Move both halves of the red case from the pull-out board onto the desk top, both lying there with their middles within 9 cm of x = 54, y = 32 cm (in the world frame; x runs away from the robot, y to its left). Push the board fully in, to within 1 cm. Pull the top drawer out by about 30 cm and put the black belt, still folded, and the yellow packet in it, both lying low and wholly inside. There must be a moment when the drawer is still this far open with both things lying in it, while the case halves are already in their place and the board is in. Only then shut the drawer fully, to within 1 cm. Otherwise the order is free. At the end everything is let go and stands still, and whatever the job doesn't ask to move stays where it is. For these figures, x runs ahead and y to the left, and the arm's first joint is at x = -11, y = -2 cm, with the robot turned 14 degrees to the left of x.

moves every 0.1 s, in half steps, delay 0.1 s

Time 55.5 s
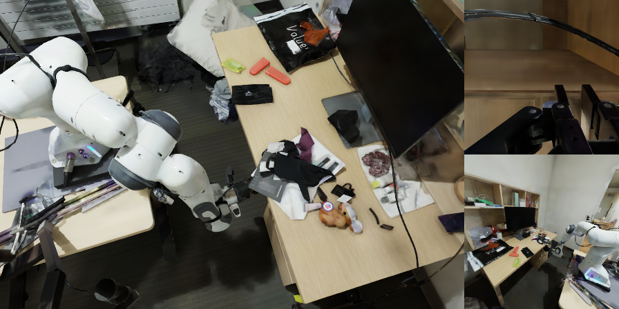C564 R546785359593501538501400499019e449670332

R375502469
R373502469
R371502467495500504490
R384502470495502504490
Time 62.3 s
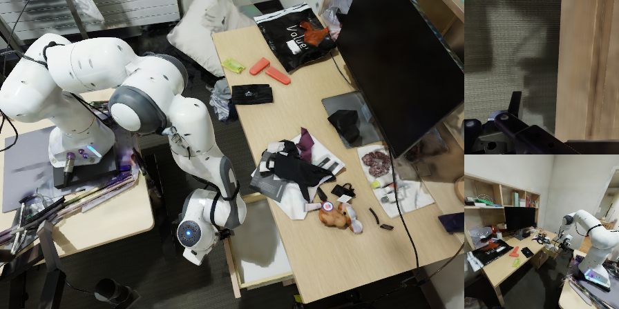C564 R488794301515598515595481526088e459634350

R436494503496506514500
R447494504497506510500
R465494507498504507500
R479494512
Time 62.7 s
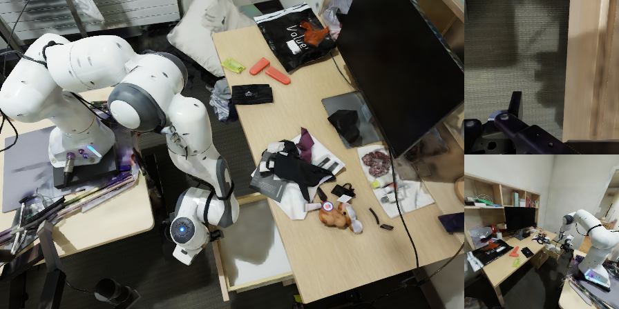C564 R479794299509599511596488525088e459633351

R490494513
R497494515
R497494515
R497494515
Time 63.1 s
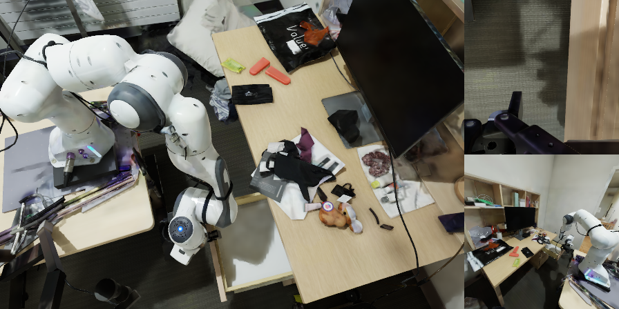C564 R477793298508599510596490525088e459632351

R498496514
R500496513
R503496508
R505496503
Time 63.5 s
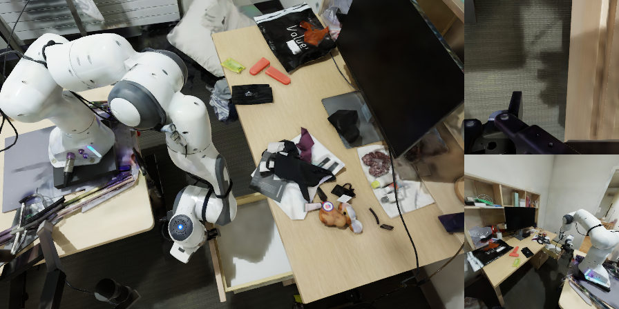C564 R476793300507599510596491526088e459632352

R508496497
R509498495
R509498495
R508500497
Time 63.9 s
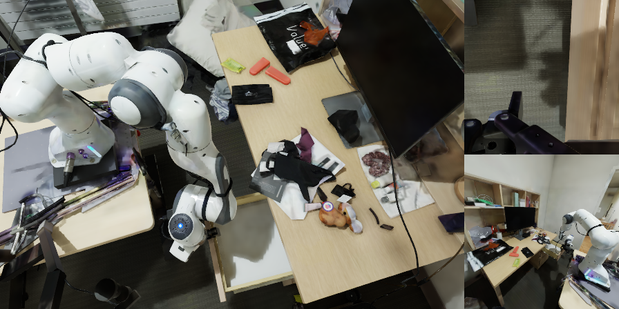C564 R476793300507599510596491525088e459631352

R509500498
R507502499
R507502499
R506502501
R506504501
R504504499
R503504500
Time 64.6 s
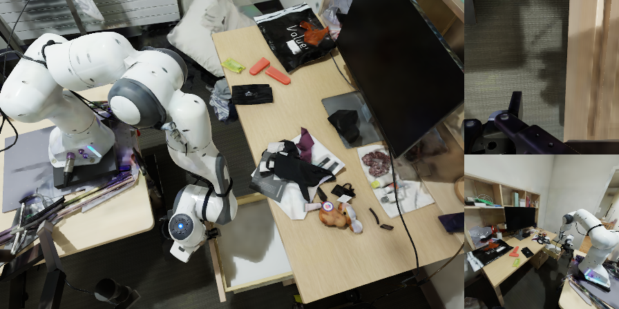C564 R476792300507599510596490524088e459631352

hold
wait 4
R508488501
R518472503
R519438521
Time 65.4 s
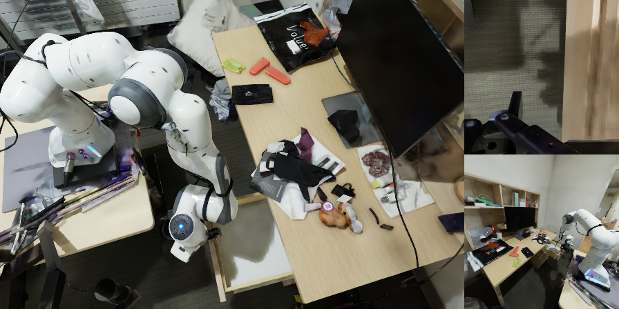C564 R477792300508599510597490524088e459630353

R517402540
R511386588501494502500
R505380632501490504500
R500388664499484506500
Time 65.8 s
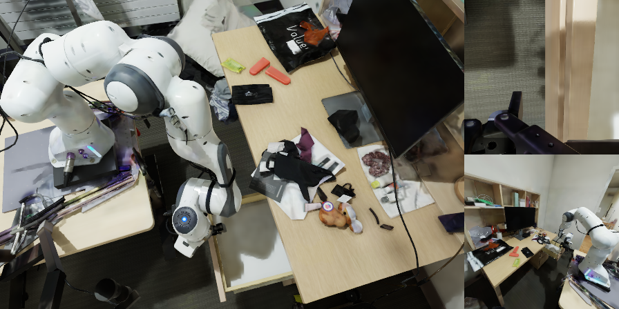C564 R482783305510599510596488524088e458624358

R494396676496480508500
R491408678493476508500
R490416677492476506500
R491422671491476505500
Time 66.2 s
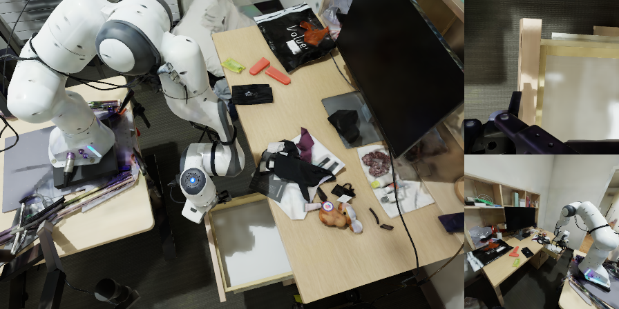C564 R486772330508599511594489532088e454610373

R494426666491476505500
R496428662491476505500
R499432662491476502500e432432572
R500434661491476502500e431438570
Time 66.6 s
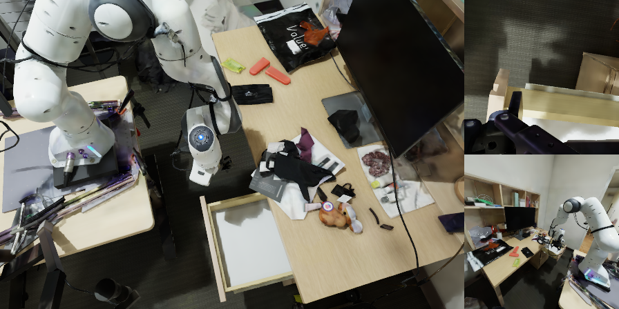C564 R488764357505599510590491542088e447601387

R502438660491476502500
R504442658490476500489
R506444659490478500489
R508448657490478500490
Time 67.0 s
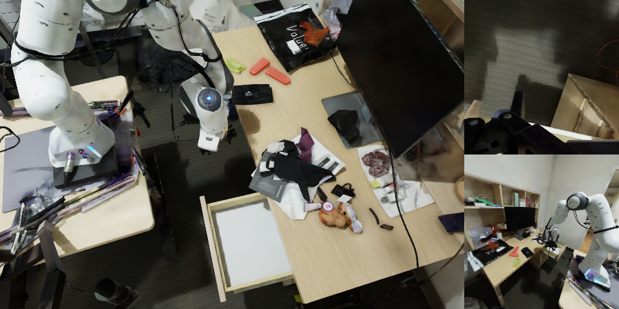C564 R491757384502600509585493552080e438595399

R509452656490478500500
R509456659493478501500
R514460662493478501500
R520464663494478502500
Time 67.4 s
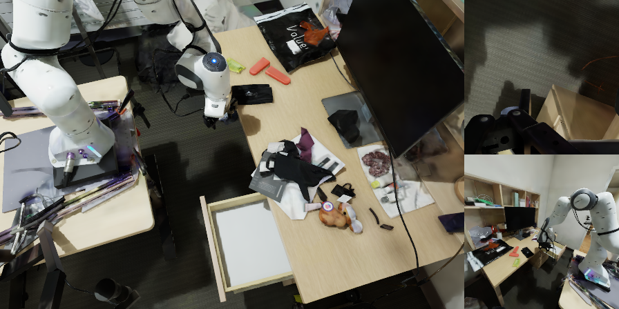C564 R493751410502600505579495561075e429593411

R523468663494478502500
R524476662493478501500
R528484660491478502500
R530494660490476500500e485546561
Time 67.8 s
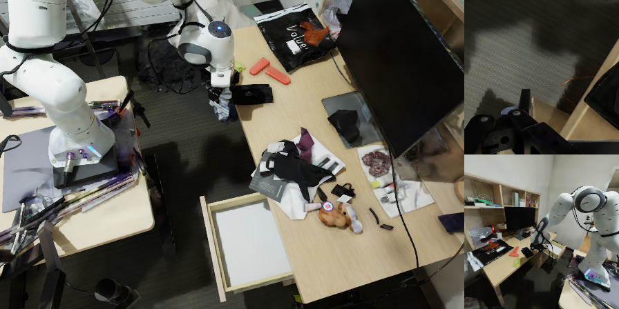C564 R495745436501600505572496569075e421594420

R534502662488476502500
R536510663490480500500
R537516668490484500500
R535530656492488499500
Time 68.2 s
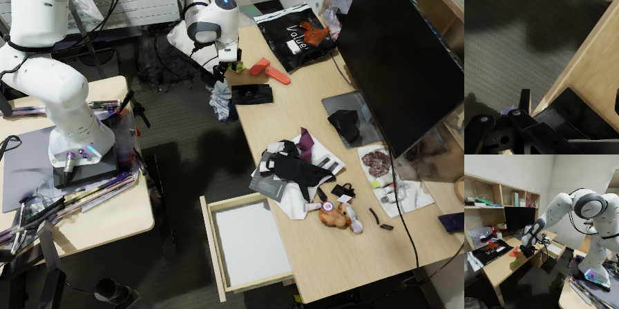C564 R498743462499600504565498576075e418600427

R533542647492492499500
R529552610492494499500
R524556578493496498500
R519544543493496498500
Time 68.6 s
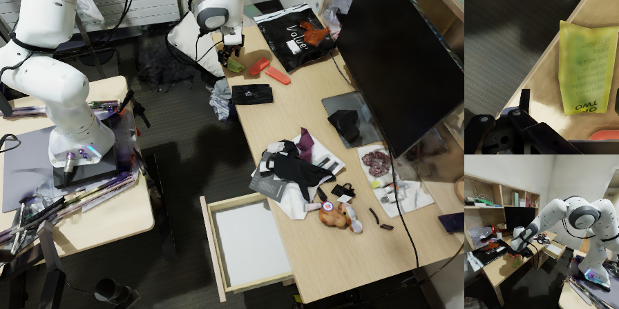C564 R502747482499600503563499578075e419610435

R513530523493496498500
R507514512494498499500
R503504508
R501500504
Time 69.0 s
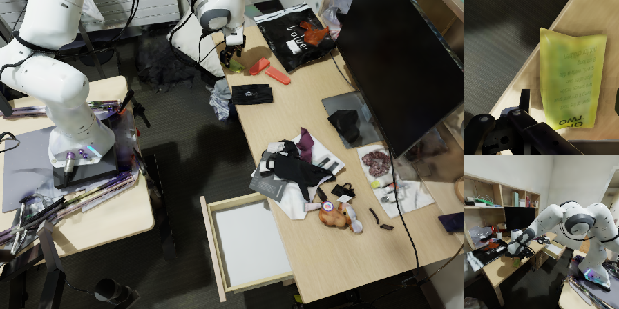C564 R503751486500600502563499578075e420616438

hold
hold
R500504500
R500504500
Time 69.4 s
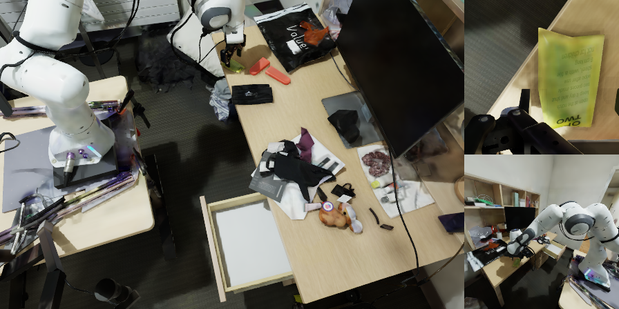C564 R504751486500600500562500578075e420616438

R500504500
hold
hold
hold
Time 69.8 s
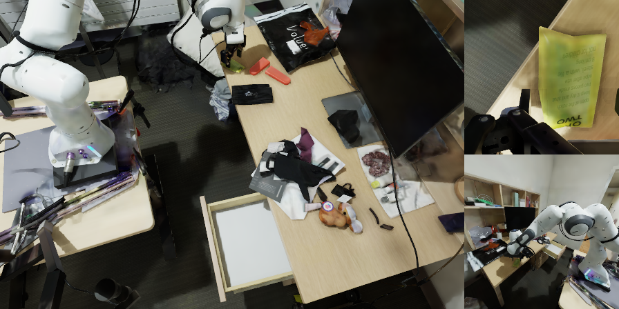C564 R504751486500600499562501579075e421617438

hold
R498514501
R498528501
R498538501500502500500
R501544502
R505540503
R507536505
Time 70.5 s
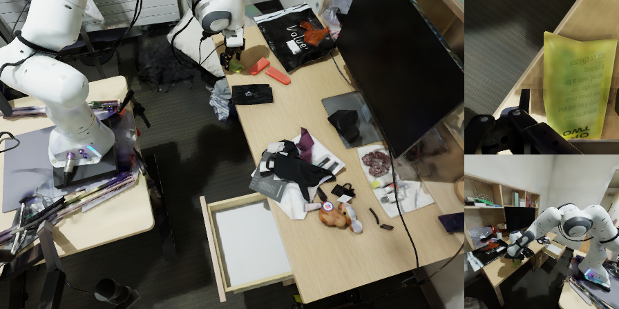C564 R503756485498600498562502578075e422620438

R509524508
R509514508505502496500
R509506508505502496500
R508504507505502496500
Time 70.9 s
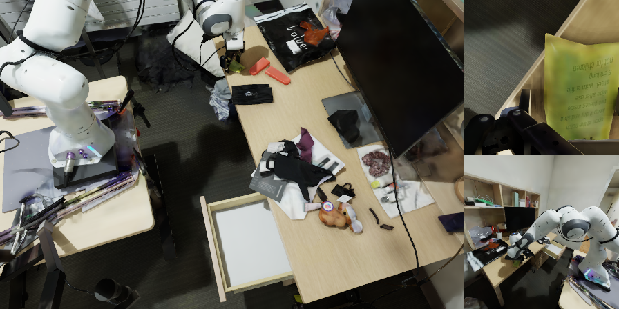C564 R503759485498600498562503578075e422622439

R508504507505502496491
R506504508505502496491
R504506505505502496494
R500508500
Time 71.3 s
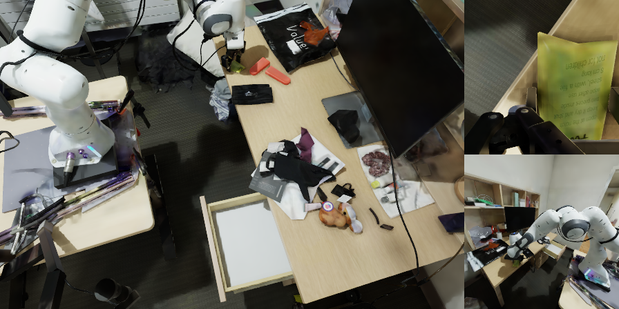C564 R504759486499600499563501578065e423622439

R499508498
R496508495
R496508495
R496508495
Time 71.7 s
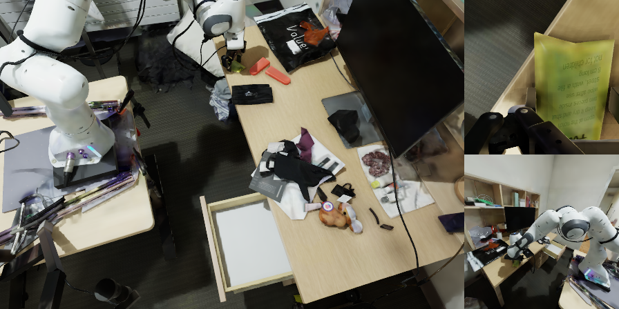C564 R504759487500600500563500577066e423622439

R496508495
R496508495
R496508495500498500460
R496508495500498500460
R493504495500498500460
R492504493500498500460
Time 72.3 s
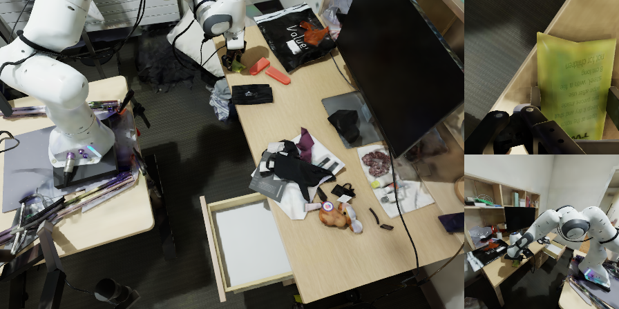C564 R504758487500600500563500577059e423622439

R492504493500498500460
R492504493500498500460
R492504493
R492504493
R492504493
R492504493
R492504493
R492504493
R492504493
R492504493
R492504493
R492504493
R492504493
R492504493
R492504493
R492504493
R492504493
R492504493
R492504493
R491482492
R488458492
R470430460
R453400428
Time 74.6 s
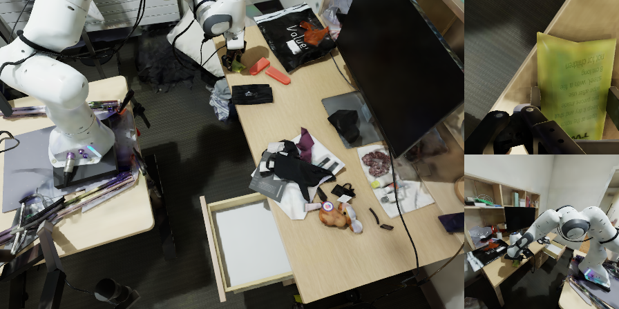C564 R504758486500600500564500577059e422621438

R442394380498502501490
R437398343500506503490
R437416318500510503490
R439432305502514503490
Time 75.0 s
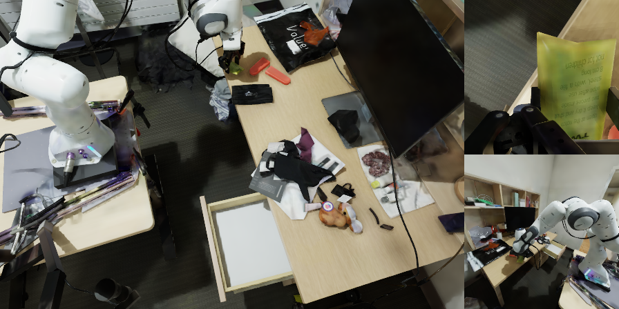C564 R502748472501600499567500574059e419609434

R443448307502516503490
R449458311504518505490
R457466314505518503490
R465472318507518502490
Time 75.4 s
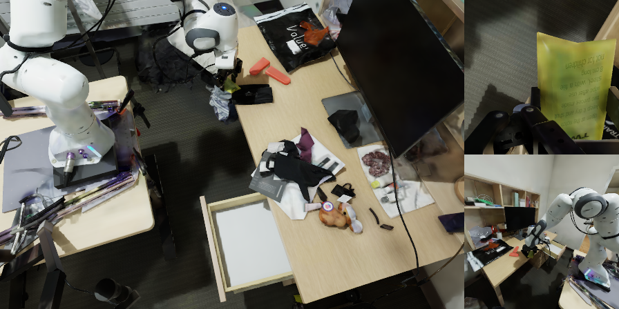C564 R498745443501600497575501566059e418597425

R470478322507518502490
R474480323507518502490e525446409
R480486327506518501490e529456411
R483490332507518499490
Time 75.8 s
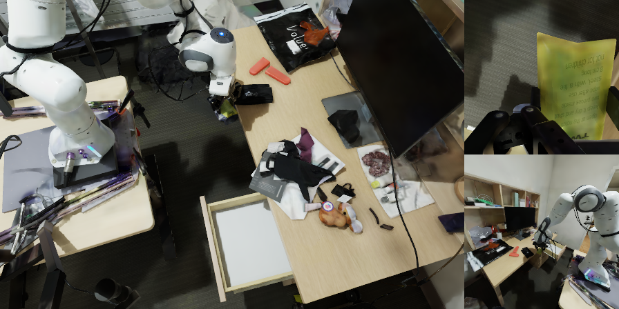C564 R496745411500600496583502555059e424592415

R486496338508518501490
R491500341508518501490
R496506342507518499490
R502512342506518498490
